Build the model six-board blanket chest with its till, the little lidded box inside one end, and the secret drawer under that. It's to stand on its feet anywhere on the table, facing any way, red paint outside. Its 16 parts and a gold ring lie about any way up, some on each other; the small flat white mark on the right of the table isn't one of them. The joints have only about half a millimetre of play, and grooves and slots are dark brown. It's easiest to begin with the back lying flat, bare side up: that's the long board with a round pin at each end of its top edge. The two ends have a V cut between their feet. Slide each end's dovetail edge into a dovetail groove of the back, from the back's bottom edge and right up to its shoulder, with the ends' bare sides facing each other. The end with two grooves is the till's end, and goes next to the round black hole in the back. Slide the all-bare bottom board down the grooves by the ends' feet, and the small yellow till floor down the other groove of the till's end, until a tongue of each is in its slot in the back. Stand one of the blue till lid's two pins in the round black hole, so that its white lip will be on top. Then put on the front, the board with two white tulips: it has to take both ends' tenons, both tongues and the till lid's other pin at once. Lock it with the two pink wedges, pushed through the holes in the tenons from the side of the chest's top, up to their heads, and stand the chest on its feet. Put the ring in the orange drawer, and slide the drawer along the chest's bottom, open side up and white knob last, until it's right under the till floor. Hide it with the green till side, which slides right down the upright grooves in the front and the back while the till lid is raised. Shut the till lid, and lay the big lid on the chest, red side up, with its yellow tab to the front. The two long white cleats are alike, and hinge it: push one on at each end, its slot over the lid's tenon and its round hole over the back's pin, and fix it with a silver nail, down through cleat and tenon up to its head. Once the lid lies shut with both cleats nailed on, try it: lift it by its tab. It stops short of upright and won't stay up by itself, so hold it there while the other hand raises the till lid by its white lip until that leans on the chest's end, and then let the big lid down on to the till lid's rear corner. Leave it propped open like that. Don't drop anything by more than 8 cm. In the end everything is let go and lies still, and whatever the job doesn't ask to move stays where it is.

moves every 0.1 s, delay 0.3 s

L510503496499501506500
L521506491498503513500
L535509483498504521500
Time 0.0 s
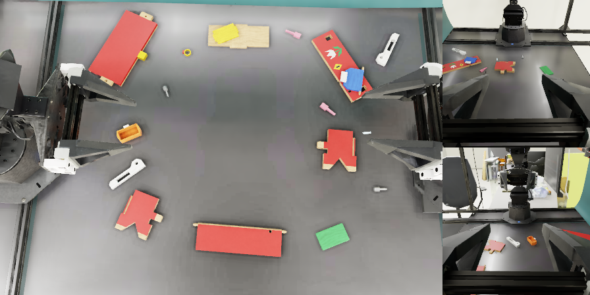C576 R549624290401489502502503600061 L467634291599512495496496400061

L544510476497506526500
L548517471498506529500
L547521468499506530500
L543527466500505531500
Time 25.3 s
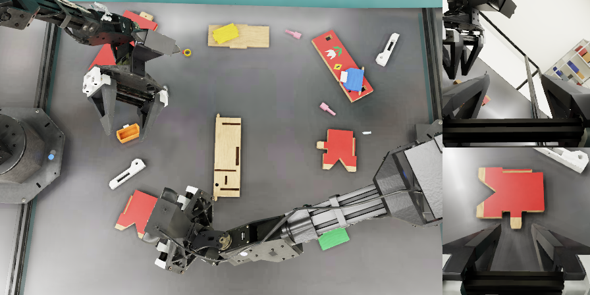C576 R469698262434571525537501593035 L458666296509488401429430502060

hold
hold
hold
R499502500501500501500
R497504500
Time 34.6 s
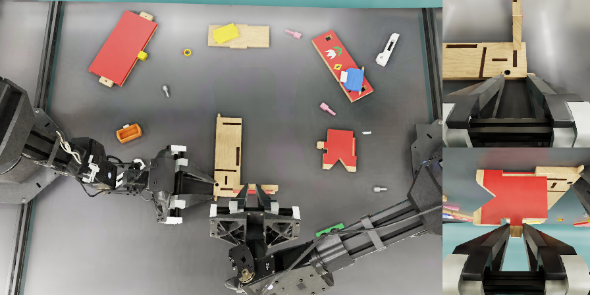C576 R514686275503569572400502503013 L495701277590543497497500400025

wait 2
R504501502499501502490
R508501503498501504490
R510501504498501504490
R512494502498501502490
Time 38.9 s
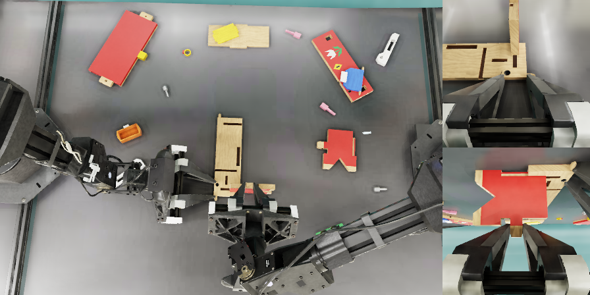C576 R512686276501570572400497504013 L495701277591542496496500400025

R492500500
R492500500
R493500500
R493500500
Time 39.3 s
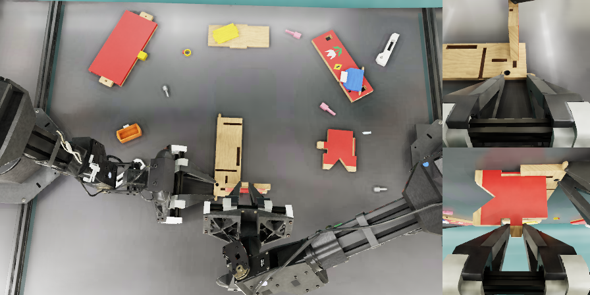C576 R510686276500570572400497504013 L495701277591542496496500400025

R492500501
R492500501
R492500501
R491500501
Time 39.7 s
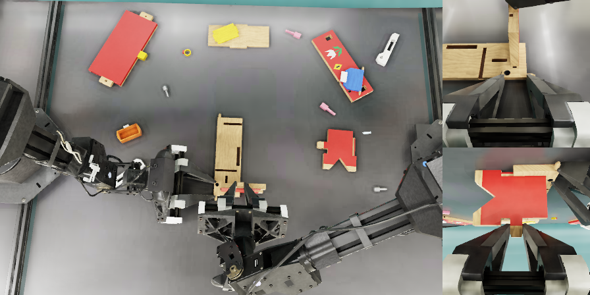C576 R508686276501569572400497504013 L495701277591542496496500400025

R492500501
R492500501
R491500501
R493500500
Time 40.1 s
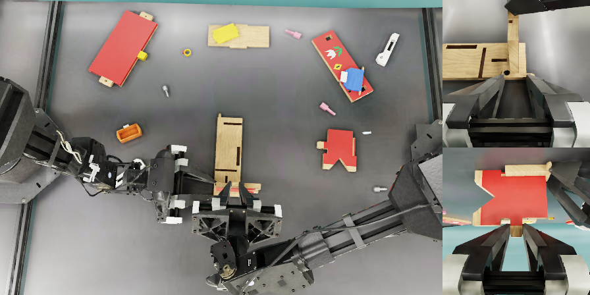C576 R506686276501569572400497504013 L495701277591542496496500400025

R496500500
R496500501
R496500501
R496500501
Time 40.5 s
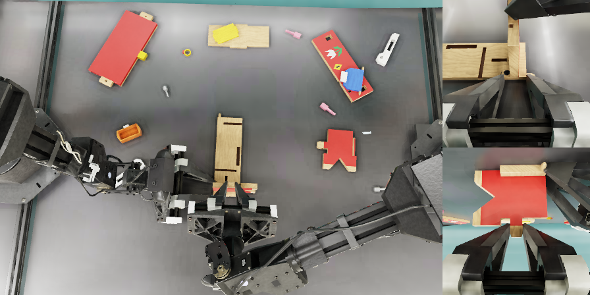C576 R504686276502569572400498504013 L495701277591542496496501400025

R496501501
R496501501
R496500501
R496500501
R496501501
R498500501499500501514 L497495500
R499500500499500501505 L493490500
R499500501500500501515 L487484501
R500499500500501500509 L485478500
R500490490500500500507 L478478500
R501482481 L472480500
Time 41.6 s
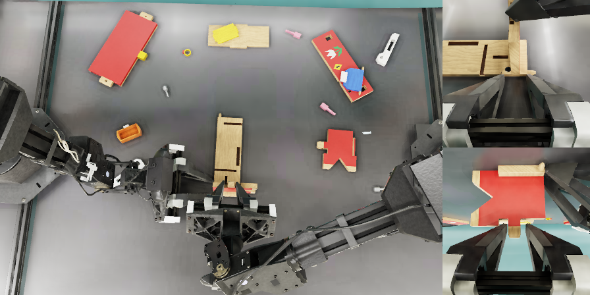C576 R503686276501570572400497504022 L493701278590544497496501400025

R501475472500500500505 L467480501499501497500
R501473466 L464481502499501497500
R502476468 L471485502
R502480473 L479489502
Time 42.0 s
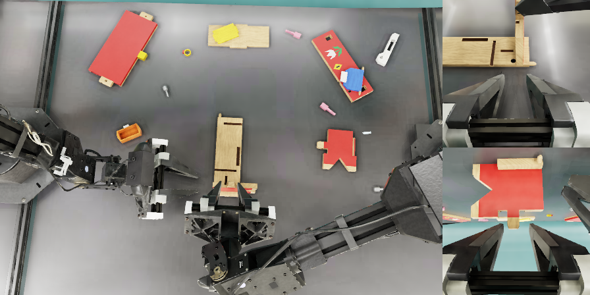C576 R503682274502569572400498506030 L485695280590543497497501400025

R501488484 L488494500
R501494491 L495495498
R500498495 L499496497
R501498495 L499497497
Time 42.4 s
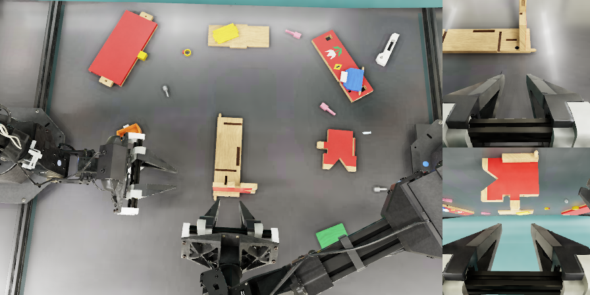C576 R503675265502569572400498505033 L476691281591542497496501400025

R506496508499505502500 L500497497
R511494522498510503500 L500497497
R520489544498519505500 L500498498
R526482560497526508500 L500498499
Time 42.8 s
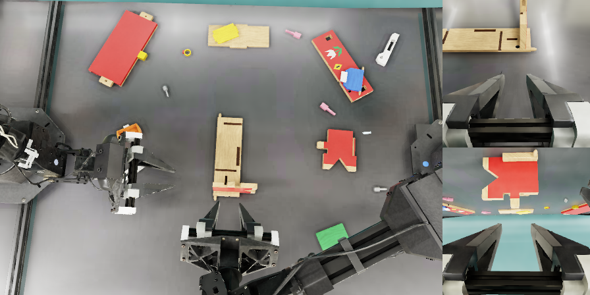C576 R503674265502569572400498506033 L475691281591542497496501400025

R535481568498531508500
R543482568498533508500
R551486563498534508500
R555490558498535508500
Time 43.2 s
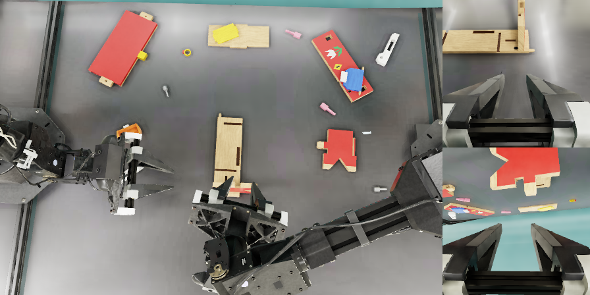C576 R509673275512570570403494523033 L475690281591541496496500400025

R558504550497541508500
R559517542496546509500
R553532527494549508500
R546541514492549507500
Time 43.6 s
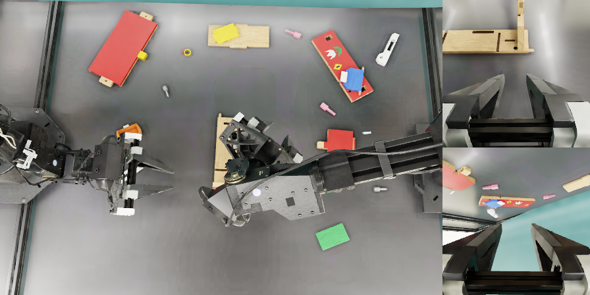C576 R525669298533574559422486561033 L475690281591541496496500400025

R533546496489542506500
R523546484487534506500
R513542477488524506500
R510539476489518504500
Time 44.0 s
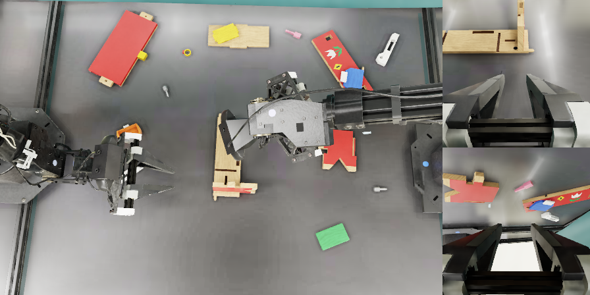C576 R544680309552581525477485596033 L475690281591541496496500400025

R510531484493511501500
R512526492497507499500
R511516497499504498500
R509510498499503498500
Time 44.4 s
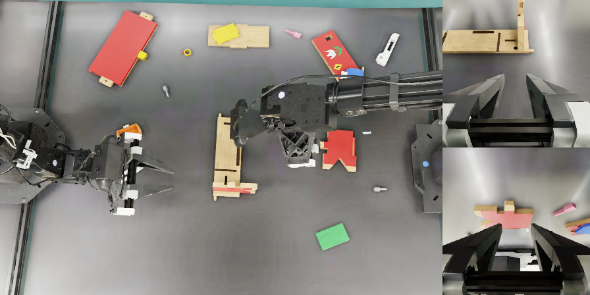C576 R548693302549587500505498600033 L475690281591541496496500400025

R507506499499503498500
R506505499
R506504500
R506504500500502498500
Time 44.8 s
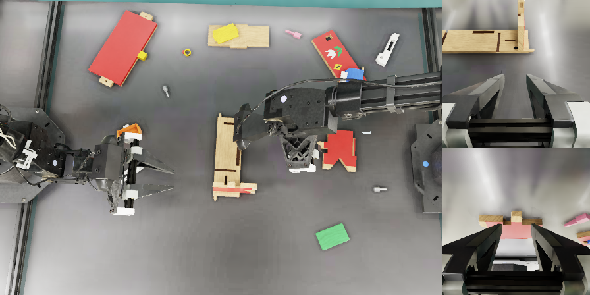C576 R549697301548588497507500600033 L475690281591541496496500400025

R504504500
R502502500
R502501500
hold
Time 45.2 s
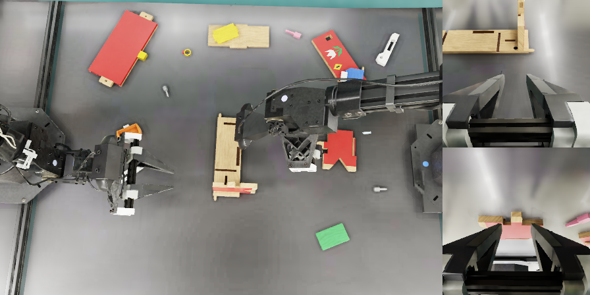C576 R550698301549587496509500600033 L475690281591541496496500400025

hold
hold
hold
R497491500
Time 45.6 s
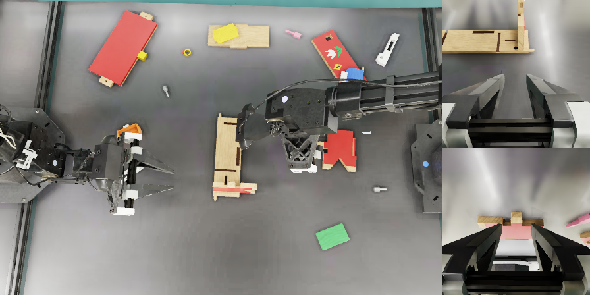C576 R550698301550587496509500600033 L475690281591541496496500400025

R494483501
R494488501
R495495501
R496500500
R498502501
R500504500
